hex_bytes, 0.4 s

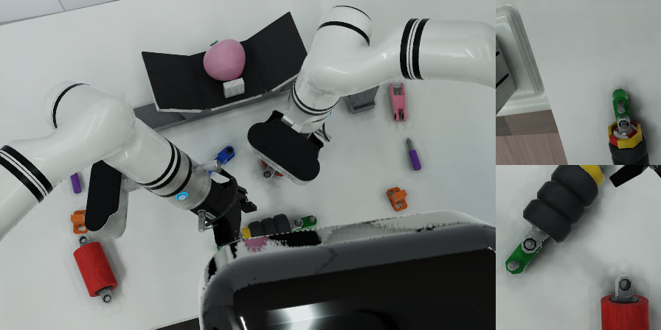R 61 879 380, -11 99 7, -81 -13 57, 54. L -1 823 237, 49 87 -10, -3 13 99, 54. Camera 922, 0 93 37, 100 0 0

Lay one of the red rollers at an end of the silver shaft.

7F180188D7FD7F980400B8FF76D6F781B8C7A1A002
